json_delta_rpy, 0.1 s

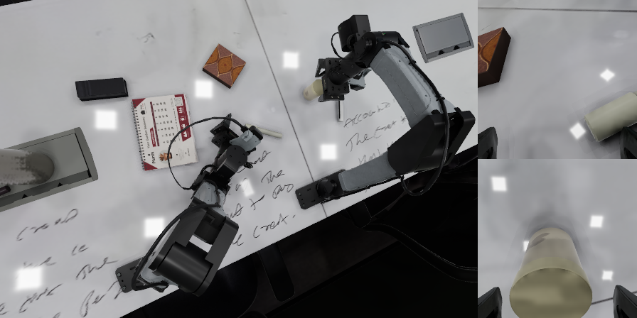R 315 -361 76, -4 0 -100, -96 29 4, 78. L 291 -81 26, 63 -65 -42, -77 -55 -31, 84. Camera 210 136 775, -2 -23 -97, -35 -91 22

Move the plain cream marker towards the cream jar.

{"right": {"position": {"x": -0.2, "y": 0.5, "z": 0.4}}, "left": {"position": {"x": 1.7, "y": 0.6, "z": 1.9}, "rotation": {"roll": -4.9, "pitch": -1.9, "yaw": 1.6}, "grip": 0.87}}
